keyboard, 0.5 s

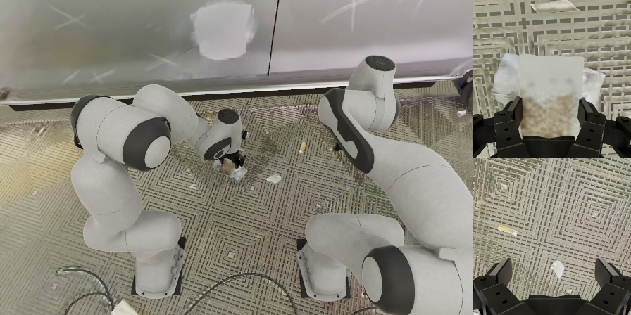R 332 809 519, -2 100 0, -3 0 -100, 85. L -25 1064 552, 0 100 0, 93 0 -36, 54. Camera 1129, 0 88 48, 100 0 0

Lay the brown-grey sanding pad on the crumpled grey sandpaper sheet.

L> d1 f13 x40
